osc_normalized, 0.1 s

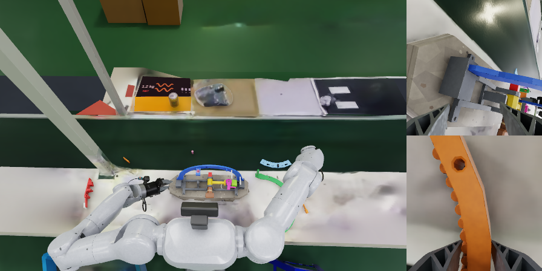R 420 -538 22, 1 -9 -100, -12 99 -9, 23. L 319 186 109, 42 -73 -55, 28 -47 84, 45. Camera -124 -32 1317, 53 4 -85, 3 -100 -2

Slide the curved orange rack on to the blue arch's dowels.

[-0.002, 0.000, 0.011, 0.000, 0.000, 0.000, 1.00, 0.019, 0.011, 0.026, 0.025, -0.020, -0.011, -0.10]
